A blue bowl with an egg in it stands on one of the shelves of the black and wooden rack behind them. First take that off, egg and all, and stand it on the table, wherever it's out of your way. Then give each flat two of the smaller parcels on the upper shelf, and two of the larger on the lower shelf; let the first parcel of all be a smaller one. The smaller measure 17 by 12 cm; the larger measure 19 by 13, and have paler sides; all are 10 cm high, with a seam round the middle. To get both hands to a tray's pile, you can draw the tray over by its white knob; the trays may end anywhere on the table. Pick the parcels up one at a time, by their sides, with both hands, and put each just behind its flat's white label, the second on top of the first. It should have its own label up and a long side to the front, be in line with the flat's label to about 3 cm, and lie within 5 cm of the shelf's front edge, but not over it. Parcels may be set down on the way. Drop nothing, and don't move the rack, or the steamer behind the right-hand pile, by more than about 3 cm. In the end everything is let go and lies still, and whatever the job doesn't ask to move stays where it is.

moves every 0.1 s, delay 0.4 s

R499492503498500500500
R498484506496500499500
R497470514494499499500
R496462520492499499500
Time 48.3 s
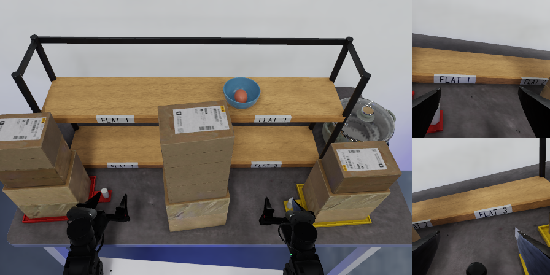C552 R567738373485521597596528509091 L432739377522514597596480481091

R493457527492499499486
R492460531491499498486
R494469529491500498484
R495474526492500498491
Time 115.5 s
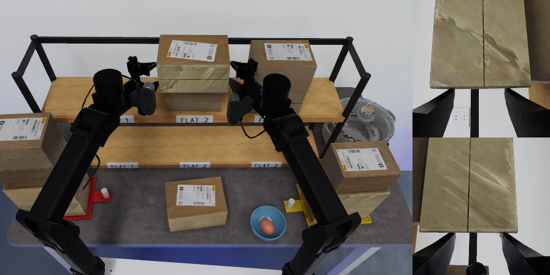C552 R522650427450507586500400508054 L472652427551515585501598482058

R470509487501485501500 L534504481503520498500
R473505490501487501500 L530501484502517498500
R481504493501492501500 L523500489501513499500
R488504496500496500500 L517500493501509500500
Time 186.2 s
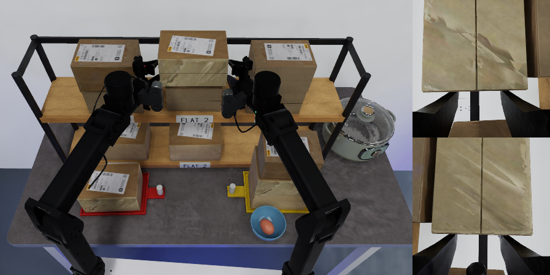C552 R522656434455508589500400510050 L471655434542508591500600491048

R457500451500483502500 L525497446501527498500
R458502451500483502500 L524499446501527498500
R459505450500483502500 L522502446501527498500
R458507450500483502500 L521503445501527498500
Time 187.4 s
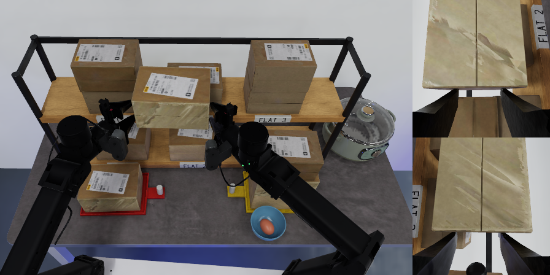C552 R508661396450508586500400510050 L458660398556508583500600491048

R453524476502484503500 L510519469505522499500
R454525476502484503500 L510520470505522499500
R454524477502484503500 L511520472505521499500
R454524478501484503500 L511520472505521499500
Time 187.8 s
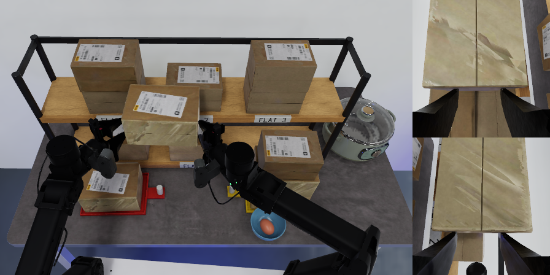C552 R501672390449509585500400510050 L450671392557508582500599490048

R455524478501485504500 L511520473505521500500
R455524478502485504500 L512521474504521500500
R456524479502485504500 L512521475504521500500
R455524479502484504500 L512522476504520500500
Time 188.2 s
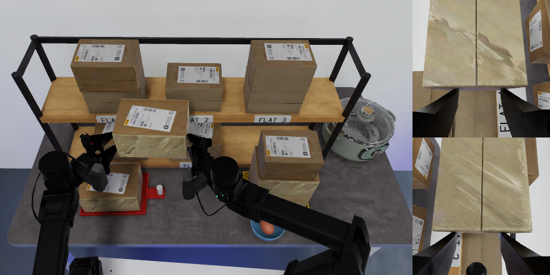C552 R493683388448508585499400509050 L443683390556508583501599490048

R455523479502484504500 L513522477504520500500
R455522479502484504500 L512523478504520500500
R455522480502484504500 L512523479504521500500
R454522480501484504500 L512523480504521500500
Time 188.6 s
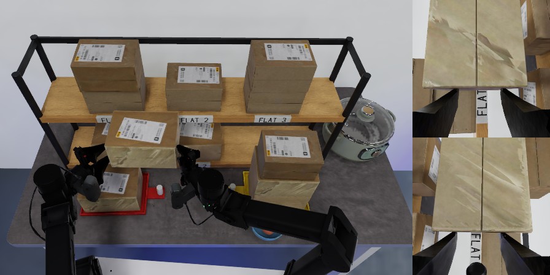C552 R486695388448508585500400509050 L435695389555508583501599490048

R454521483502484504500 L512523484504520500500
R453520485502484504500 L512522487504520500500
R452514492502484504500 L512517494503520501500
R452510497502484504500 L512513500503520501500
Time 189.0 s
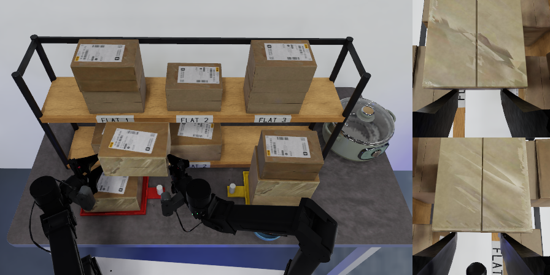C552 R478708388448508585500400509050 L428707389553508585501600490048

R452504503502484504500 L514508506503520500500
R452498506502483504500 L515502510504520500500
R452493508502481504500 L516497514504519500500
R452493508502481503500 L516497516503519500500
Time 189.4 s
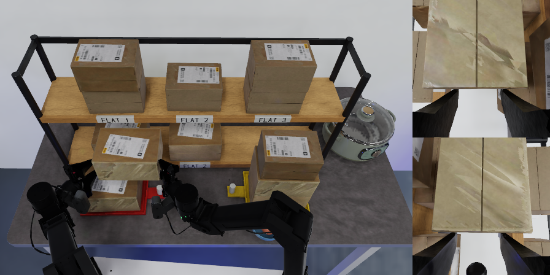C552 R471718392449507586500400509050 L420717392551508586501600491049

R451493507502480503500 L516497518502518500500
R450493506502480503500 L517498519501517500500
R451494506501479503500 L518499520501516500500
R452495506501479503500 L519501521501516500500
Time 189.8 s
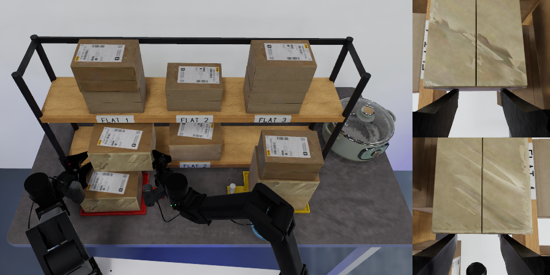C552 R464721404452507587501400508050 L414719402552506585500600493049

R452496506502479503500 L520502522501516500500
R451497505502479503500 L522502522501516500500
R453498500502479503500 L524503518501516500500
R454499495502479502500 L526504515500516500500
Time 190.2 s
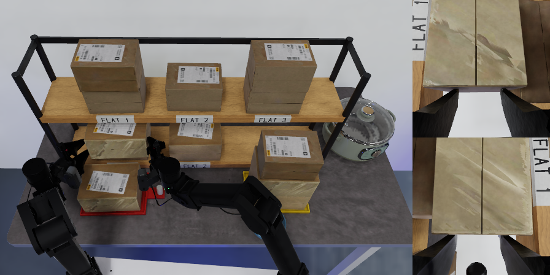C552 R459721417452507587501400508050 L409720415552506585500600493049

R457503484502480503500 L528509504500516500500
R459506475502480503500 L531514494500516499500
R464506474501482502500 L528512492500514499500
R469503476501484502500 L525507493500512499500
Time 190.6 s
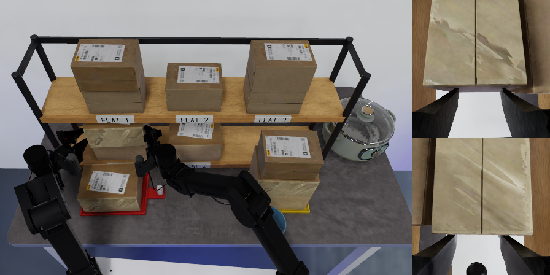C552 R455722429452506587501400508050 L405721427551506586500600493049

R477503482500489501500 L518506496499507499500
R483504487500493501500 L512506499499504499500
R488504490500495500500 L508506501498502499500
R488504491500495500500 L509505500498503499500
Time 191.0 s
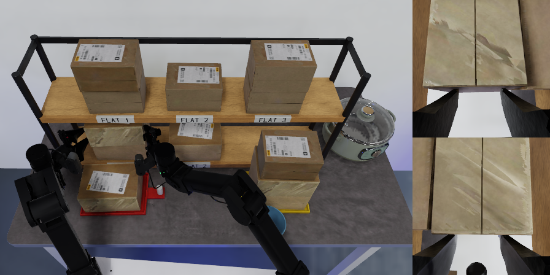C552 R454726432451507587501400508050 L404725430551506586500600493049

R493503493500497501500 L506505499498503499500
R496503494500498501500 L503504499498502499500
R499503495 L501504500499501500500
R501502497500500500500 L498504500
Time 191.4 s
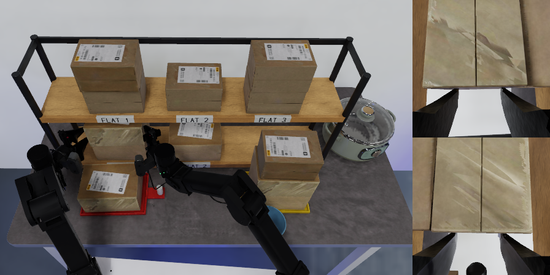C552 R454726432451507587500400508050 L403725430548506587499600494049

R503501499 L496503500499500500500
R506500501500502500500 L496503500
R508499503 L494504501499499500500
R507499503 L496504500
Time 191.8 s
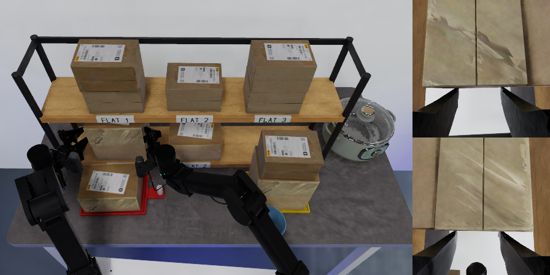C552 R454727431451507587500400508050 L403726431548506588500600493049

R504501503 L499504500
R502501502 L500503500
R502501501 L500503500
L500504500
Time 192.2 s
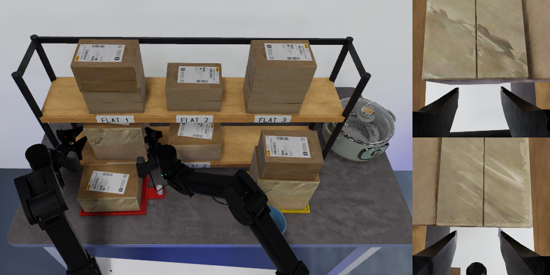C552 R456727431451507587500400508050 L401726431547506588499600494049

L500504500
L500503500
hold
hold
hold
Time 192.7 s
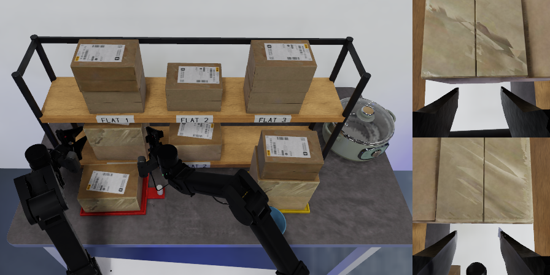C552 R456727431451507587500400508050 L401726431547506588500600493049

hold
R507498496 L499498493
R515495491498499499500 L498495486
R523488486498497499500 L500493480
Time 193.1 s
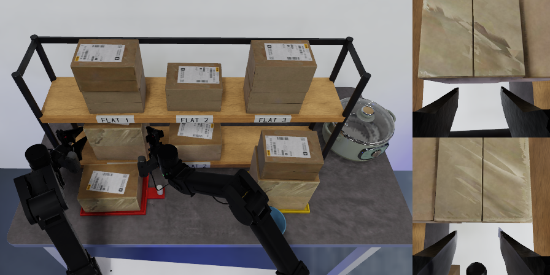C552 R456727431452507587501400508050 L401727431547507588500600493049

R526483484498496500500 L502492478
R526485482497495500500 L507492479
R526487482497495500500 L511492481
R526487481497495499500 L517492484
R527488481497495499500 L520493487501501500500
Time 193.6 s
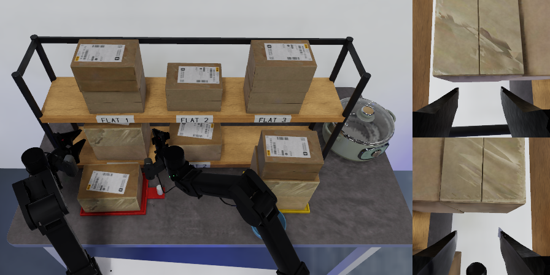C552 R463726427451510587498401510050 L400724426547507588500600493049

R527489480497495499500 L523494490
R526490480498495500500 L524494492501501500500
R526490480498495500500 L526493493
R526490480498495500500 L527495494500501499500
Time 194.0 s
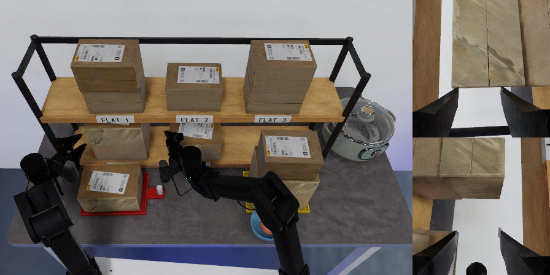C552 R475721421447513584496401513050 L405721419548506588499600493049

R526490479498495500500 L527496495
R527491478499495500500 L528496495500501499500
R527491479499495500500 L529497495500502499500
R526491479499495500500 L529497495500502499500
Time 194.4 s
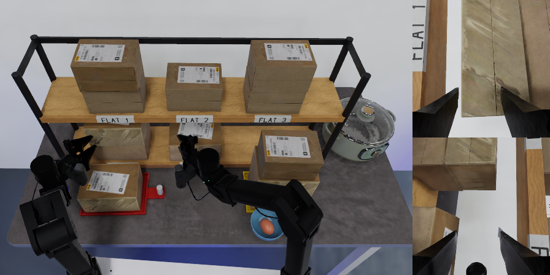C552 R486717414444516581495401515050 L415718416550505586498600495049

R526492478499495500500 L529498495500501499500
R527493478500496500500 L529497495501501499500
R527493478500496500500 L529497495501502499505
R527493478500496500500 L529497495501502499505
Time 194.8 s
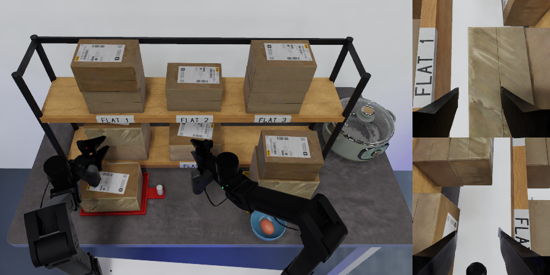C552 R497713406440516578495401516050 L426716414553504585498600496049

R526493477500496500500 L530497495501502499500
R526494477500496500500 L530497494500501499500
R527495477501497500500 L530497494500501499500
R527496477 L529497494501502499500
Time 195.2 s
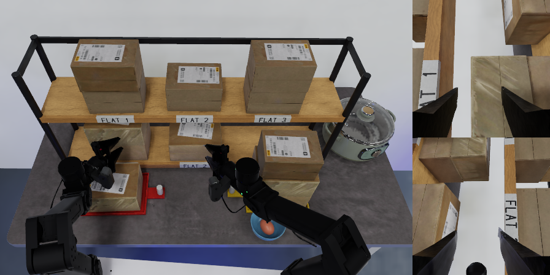C552 R509710399437515576495401516050 L438715412557503582499600497052

R527496477501498501500 L529497493
R528496478501498501500 L530496492501502499500
R528497478502499501500 L531495492501502499500
R528497478 L531496492501502500500
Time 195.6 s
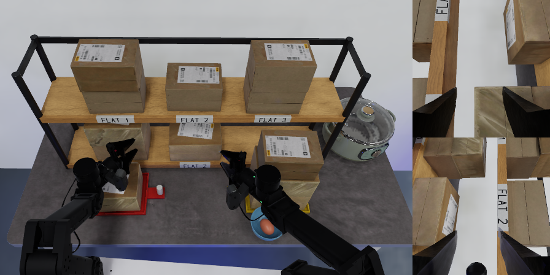C552 R520707392436514576496401514050 L451715410560502580500600498053

R529499479502500500500 L531495492501501500500
R529499480502501500500 L532494492502501500500
R529501481502502500500 L532494491501501499505
R529500482502502500500 L532493491501502499505
